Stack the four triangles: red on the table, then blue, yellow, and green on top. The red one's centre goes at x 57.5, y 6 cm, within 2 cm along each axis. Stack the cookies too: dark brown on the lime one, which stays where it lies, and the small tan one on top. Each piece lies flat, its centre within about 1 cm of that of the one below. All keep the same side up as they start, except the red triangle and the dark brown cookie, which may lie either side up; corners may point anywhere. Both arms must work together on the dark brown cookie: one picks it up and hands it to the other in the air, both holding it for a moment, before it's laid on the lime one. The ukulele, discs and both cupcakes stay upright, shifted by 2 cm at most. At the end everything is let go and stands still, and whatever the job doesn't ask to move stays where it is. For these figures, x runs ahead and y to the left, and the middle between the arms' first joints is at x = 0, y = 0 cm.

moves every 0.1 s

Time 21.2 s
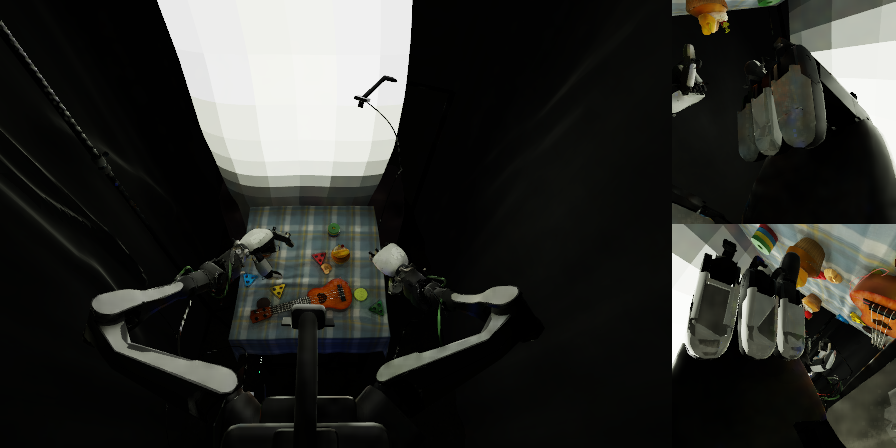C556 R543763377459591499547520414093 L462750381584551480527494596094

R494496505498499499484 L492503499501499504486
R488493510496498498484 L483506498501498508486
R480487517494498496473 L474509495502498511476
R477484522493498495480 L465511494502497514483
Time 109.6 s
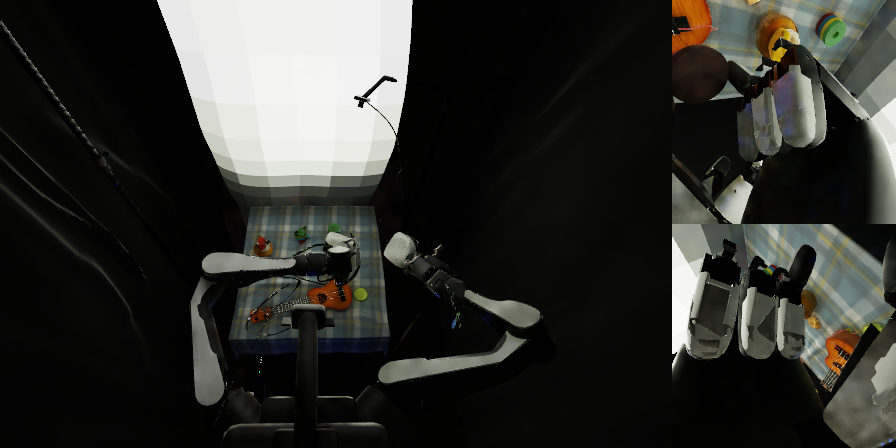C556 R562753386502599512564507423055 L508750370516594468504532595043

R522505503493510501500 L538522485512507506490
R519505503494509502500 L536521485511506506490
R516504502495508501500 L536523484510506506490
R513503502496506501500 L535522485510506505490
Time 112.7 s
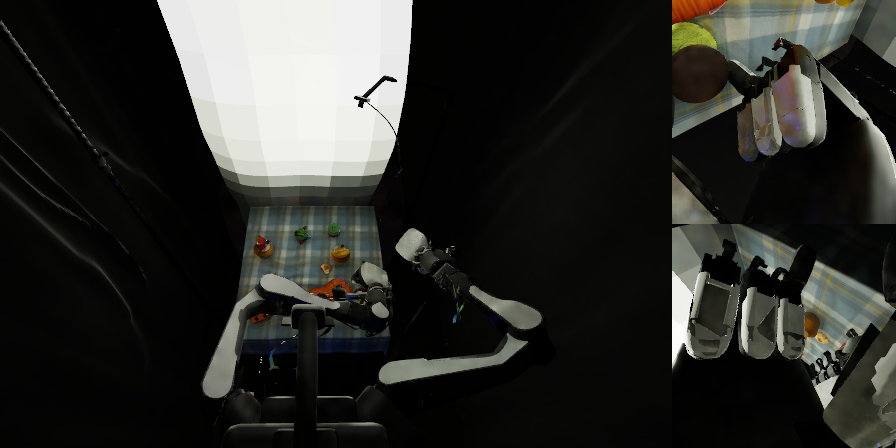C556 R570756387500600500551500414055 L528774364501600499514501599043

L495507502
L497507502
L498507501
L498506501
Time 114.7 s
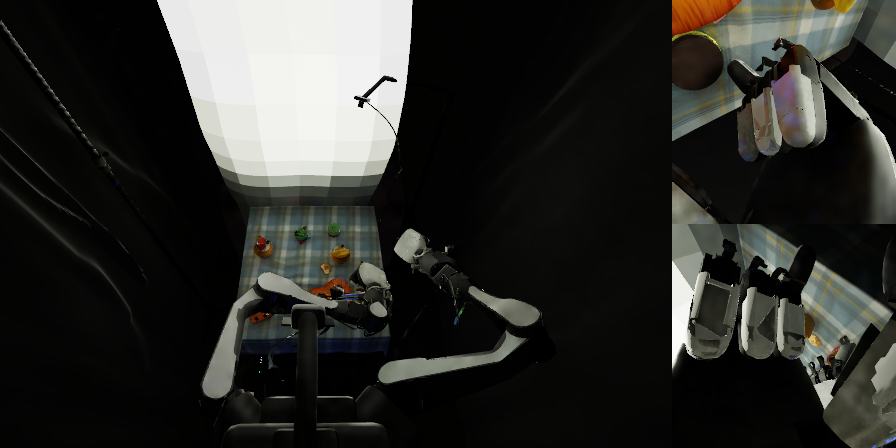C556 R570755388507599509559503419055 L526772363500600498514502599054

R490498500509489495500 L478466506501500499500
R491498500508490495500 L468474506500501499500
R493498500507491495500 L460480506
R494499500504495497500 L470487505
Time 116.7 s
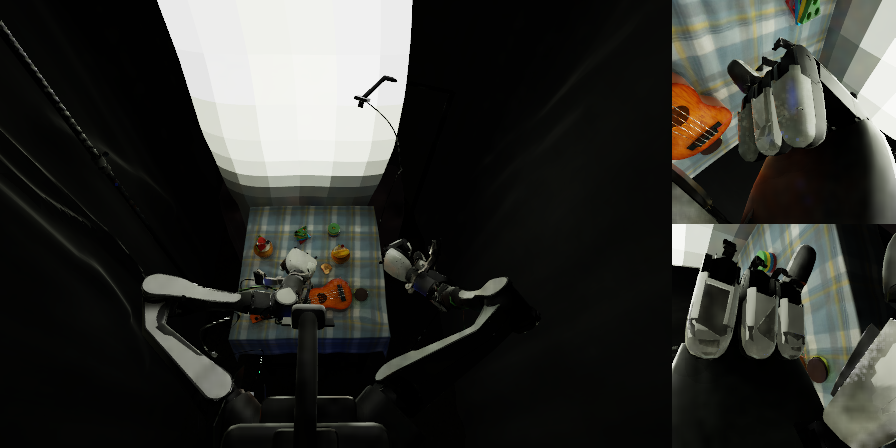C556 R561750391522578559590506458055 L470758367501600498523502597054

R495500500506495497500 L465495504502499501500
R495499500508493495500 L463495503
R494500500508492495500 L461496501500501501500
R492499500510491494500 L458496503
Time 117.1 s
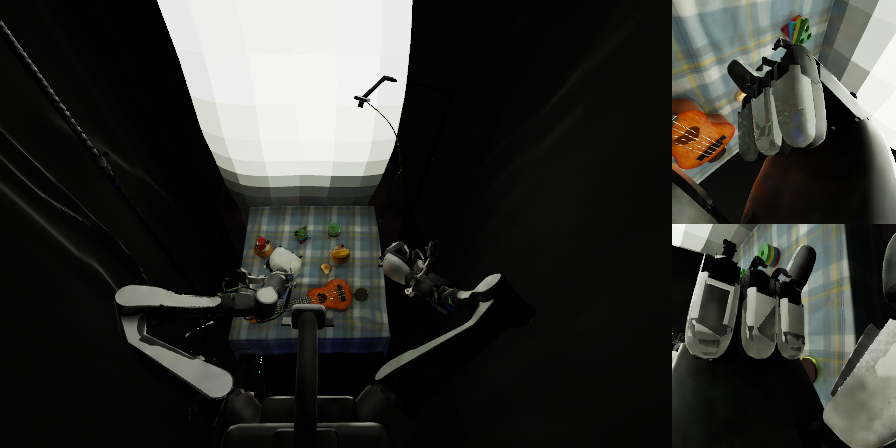C556 R559749391521569569594504467055 L459757367501600498526501597054

R491498501513489493500 L462495503501500501500
R490499500513488493500 L475496502
R491500500513489493500 L486497501
R492500500513489493500 L495497501
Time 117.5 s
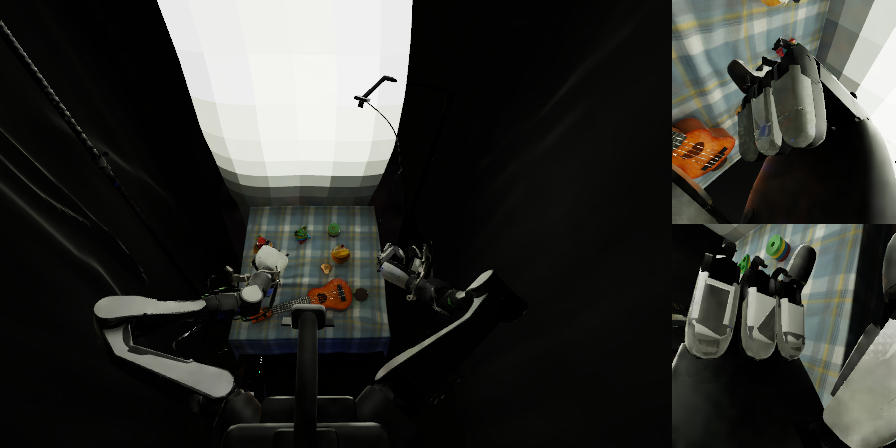C556 R555748391516552584598498482055 L451756368500600499525501597054

R492500500513489493500 L500498500
R491500500514489492500 L501498500
R492500500514489492500 L501498500
R492500500514489493500
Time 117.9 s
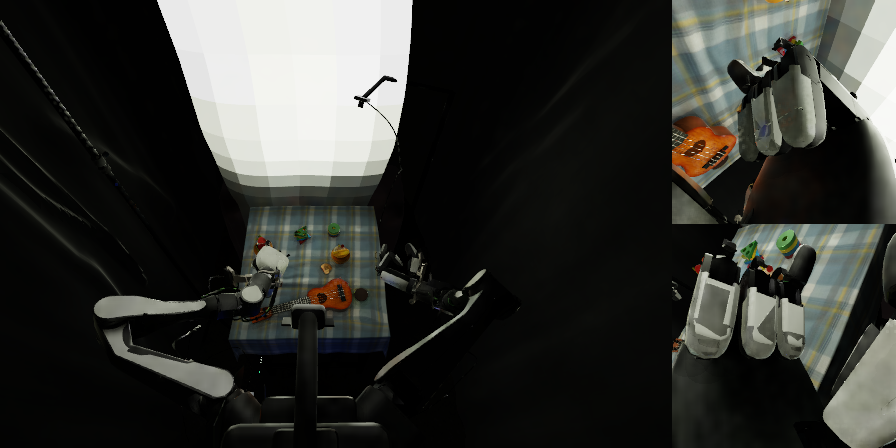C556 R552747391507532594599488497055 L451756367500600499525501597054

R492500500514489493500
R492500501514489493500
R492500500514489493500
R492500501514489493500
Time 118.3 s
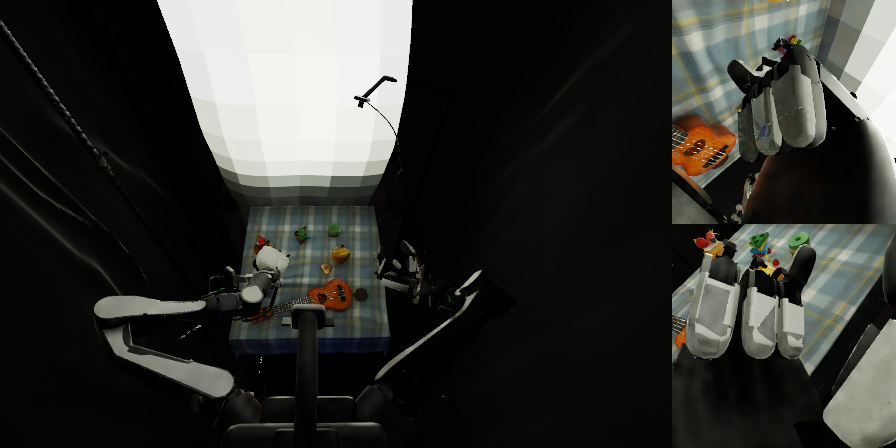C556 R549746391495513599597477508055 L451756367500600499526501597054

R492500500514489493500
R492499501515489493500
R492499501515489493500
R492499501515489493495
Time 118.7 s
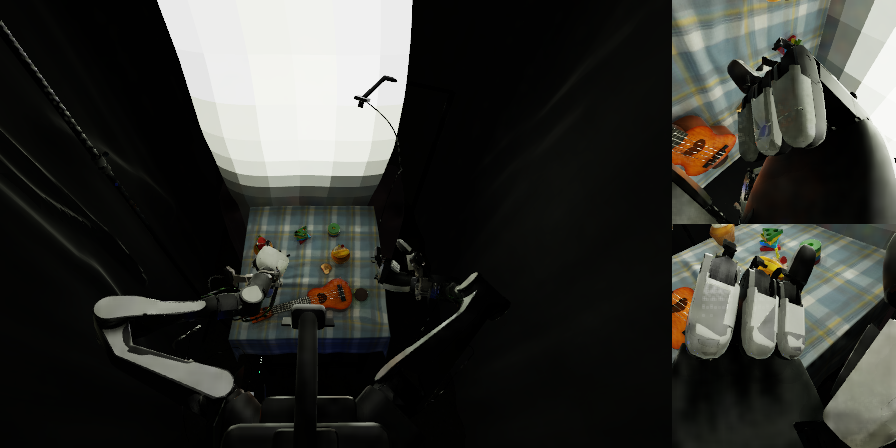C556 R546745391479494598592464517055 L451756367500600499526501597054

R493499501515489493495
R493499501515489493500
R493499501515489493500
R492499501515489493500
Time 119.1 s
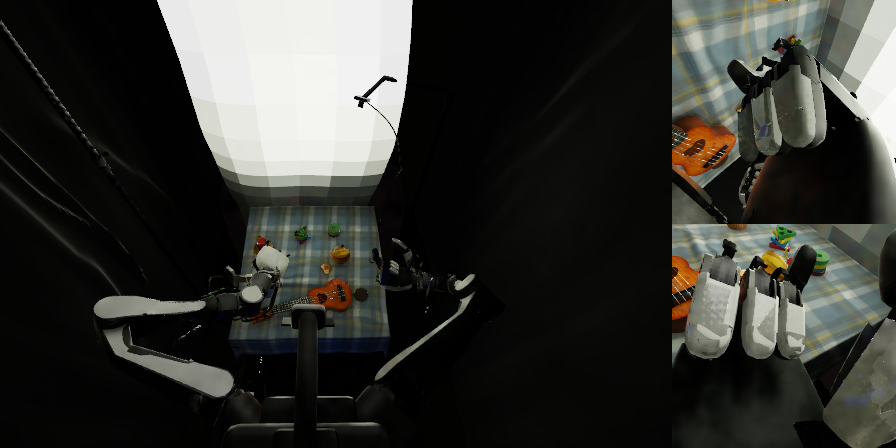C556 R542745390463477590584451522052 L451756367500600499526501597054

R492498501515489493500
R492498501515489493500
R492498501515489493500
R492499501516489493500
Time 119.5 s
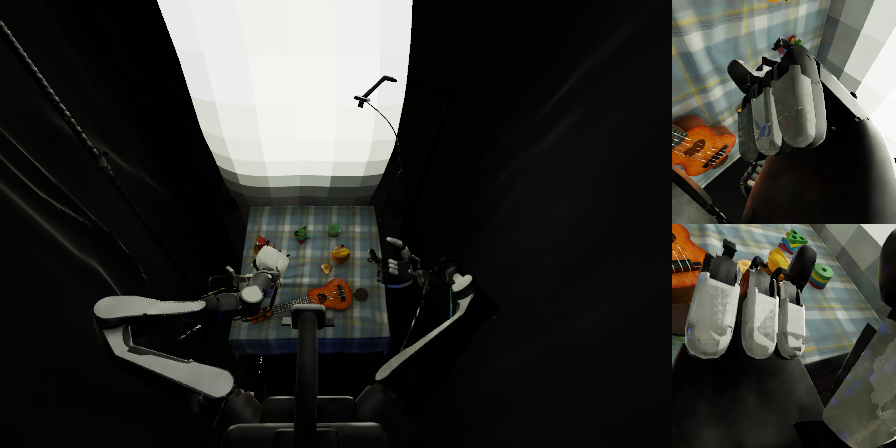C556 R539744390446465577575438523052 L451756367500600499526501597054

R493498501516489493500
R492499501515489493500
R492498501515489494500
R492498501515489494500
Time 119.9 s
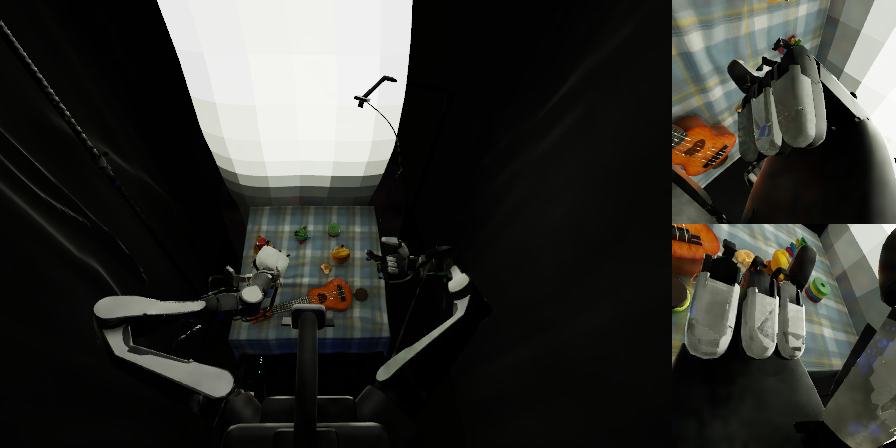C556 R537744389433457561566427521052 L451756367500600499526501597054

R492498501515489494500
R492498501515489493500
R492498501515489493500
R491498501515489494500
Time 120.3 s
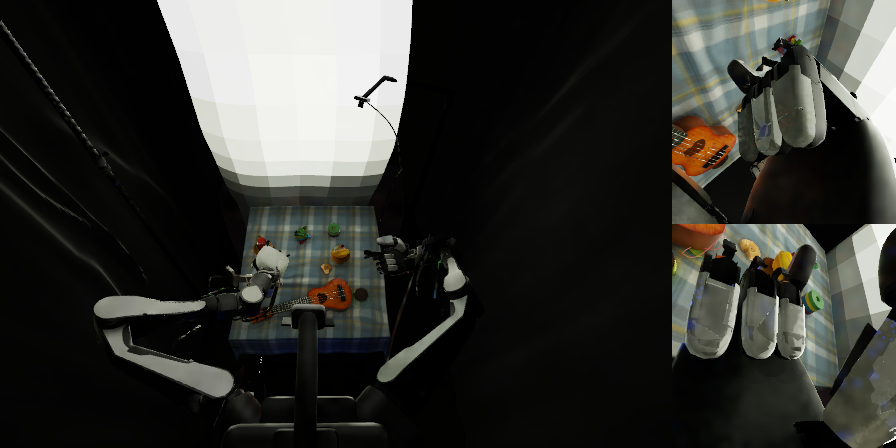C556 R533743389419454537554417513052 L451756367500600499526501597054

R491498502515489494500
R491499501515489494500
R491498501515489494500
R491498501515489494500
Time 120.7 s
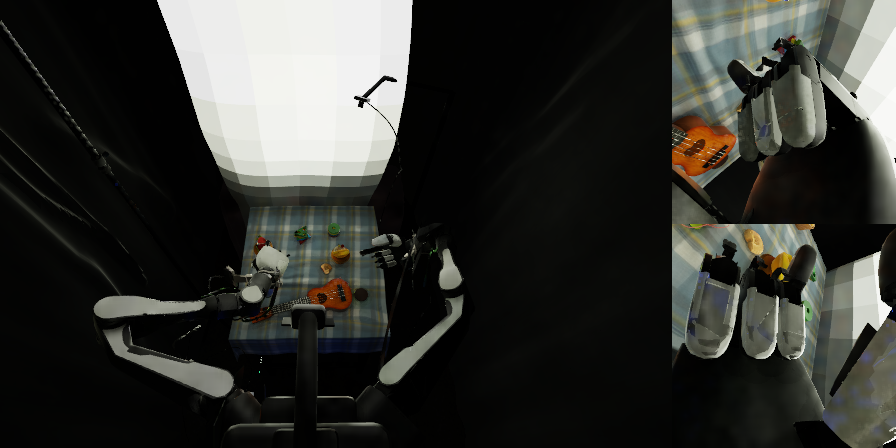C556 R530743389411457514544410503052 L451756367500600499526501597054

R491497502515488495500
R490498502515488494500
R490498502514489494500
R493498501509493497500
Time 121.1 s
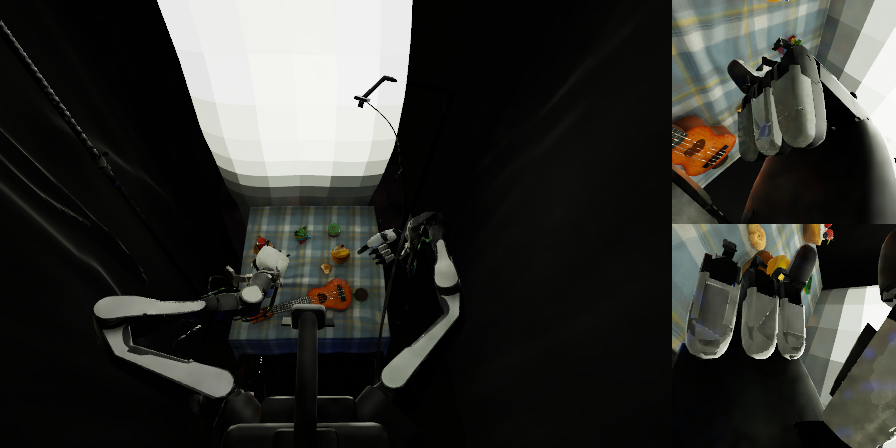C556 R527743388407463492537408492052 L451756367500600499526501597054

R494498502509493497500
R493500501512490495500
R493498501508493497500
R492498502509493497500
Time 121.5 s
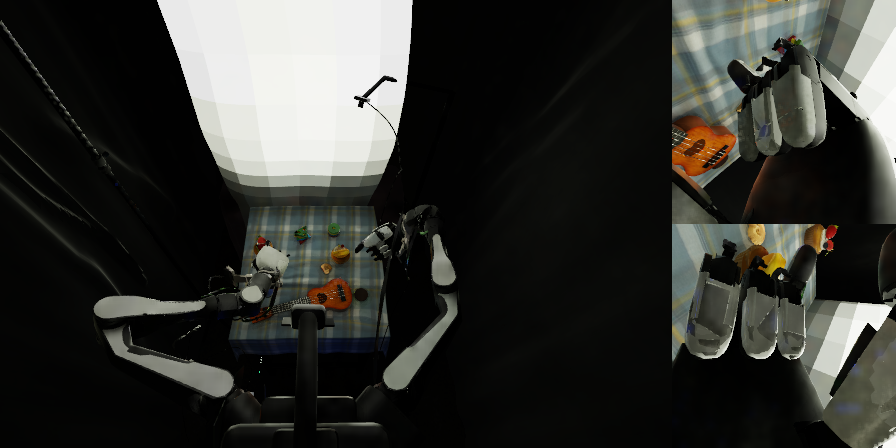C556 R525743389407470477534407484052 L451756367500600499526501597054

R493500500512490495500
R494499501509493497500
R494498501503497500500
R497500499
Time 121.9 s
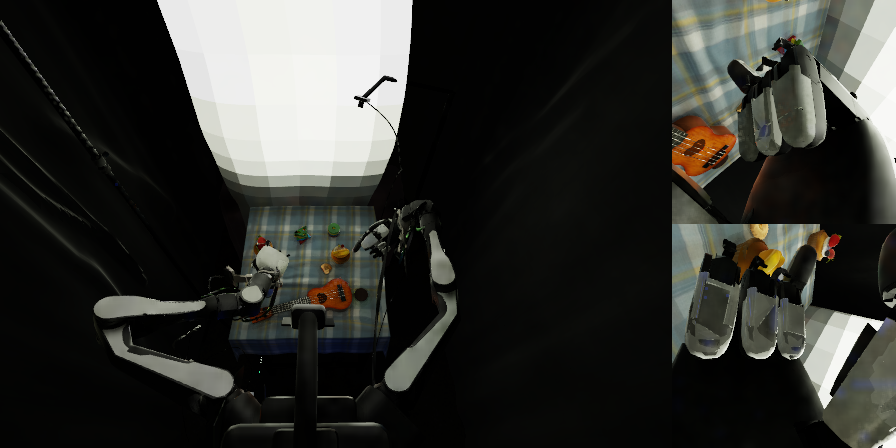C556 R524743389408476468532408478052 L451756367500600499526501597054

hold
hold
hold
R497500500505495497500
R494500500511490495500
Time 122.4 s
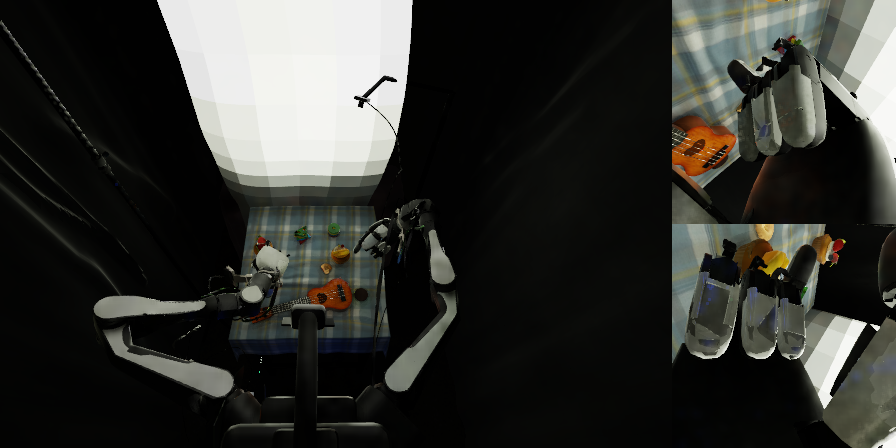C556 R524743389409481463529408475051 L451756367500600499526501597054

R491498502514488495500
R488498502514487495500
R488499501514487494500
R488499501514487494500
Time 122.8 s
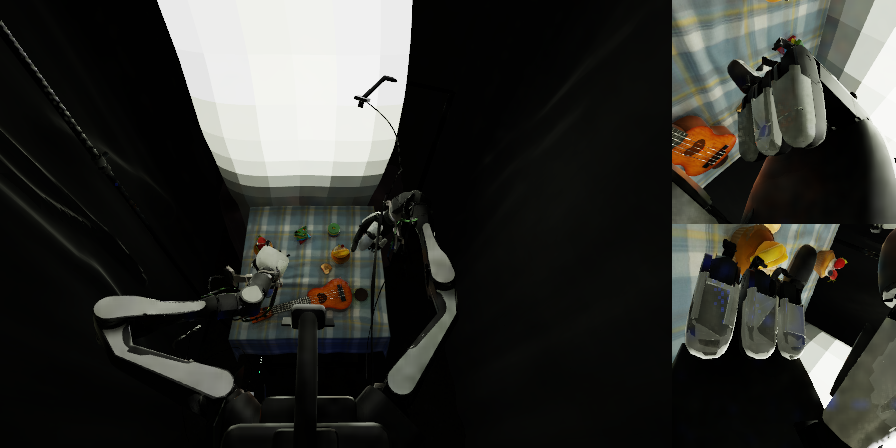C556 R521743389416497446527411463051 L451756367500600499526501597054

R489498501514486495500
R490499501514486494500
R489499501514486494500
R488499501514486495500
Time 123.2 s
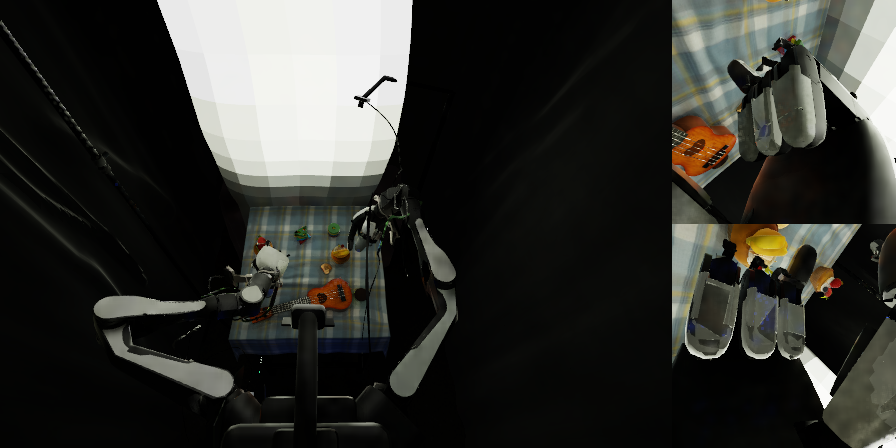C556 R518743390428516433527417451051 L451756367500600499526501597054

R488499501514486495500
R490500501514486494500
R490500501514486494500
R490500500514486494500
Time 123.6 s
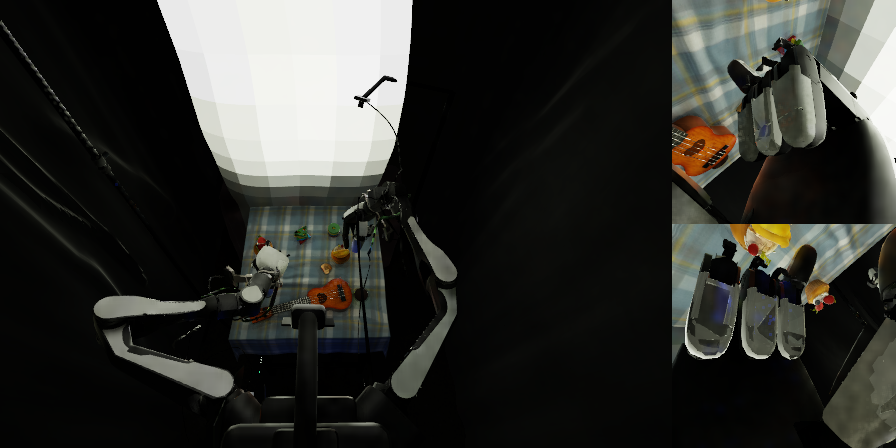C556 R515744391444536425530425441051 L451756367500600499526501597054

R490500500514486494500
R490499500513486494500
R491500501513486494500
R491500501514486494500
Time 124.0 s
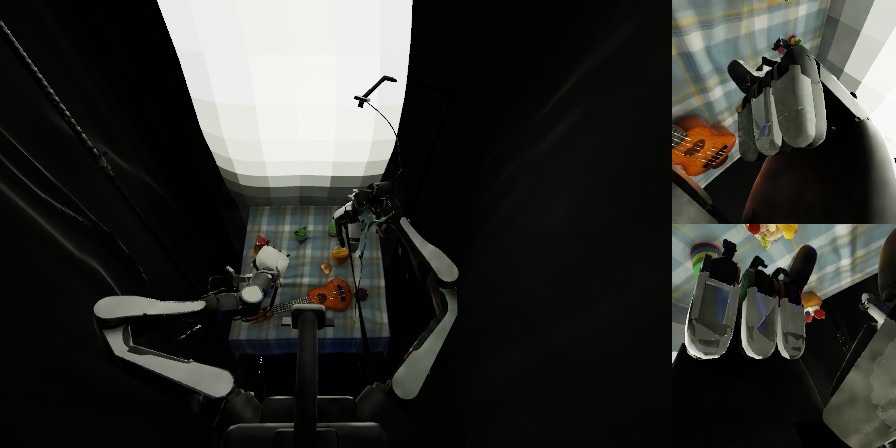C556 R513744391460551424534432435051 L451756367500600499526501597054

R490500500514485495500
R491500499513485495500
R493501500513486494500
R493501500514486494500
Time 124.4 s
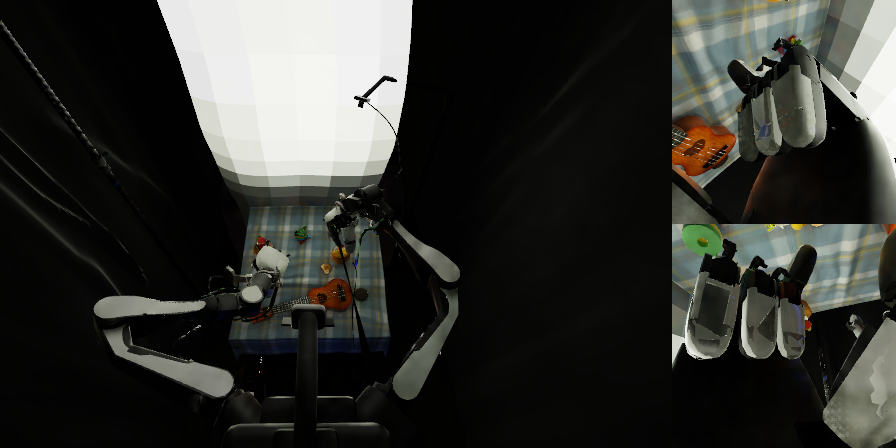C556 R510745392482570431543442431051 L451756367500600499526501597054

R492501500514486494500
R492501499513486494500
R492501500513485494500
R493502499513485494500
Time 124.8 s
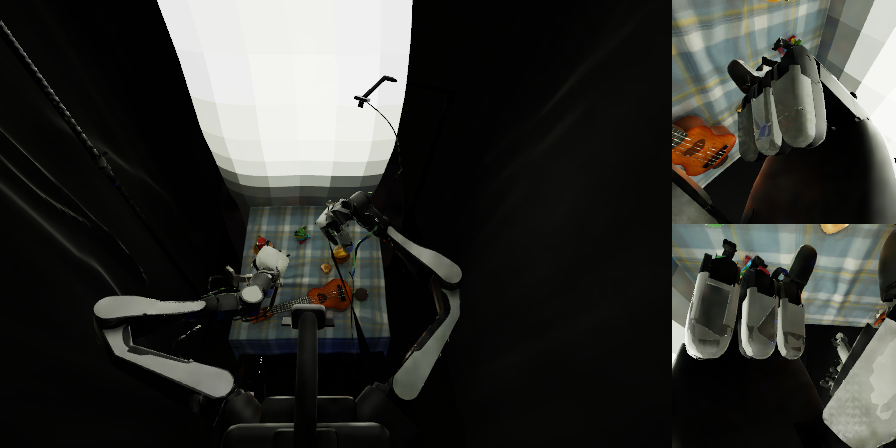C556 R507745393501582443551451430051 L451756367500600499526501597054

R493502499513486494500
R494503498513486494500
R494503498513486493500
R494504498513486493500
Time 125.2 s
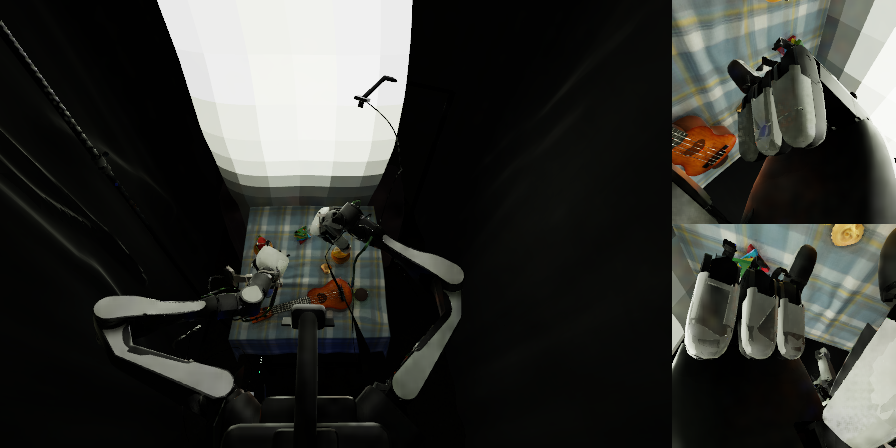C556 R506746393518590461560458432051 L451756367500600499526501597054

R495505497512487495500
R496507495510489496500
R499508496505494498500
R499508498
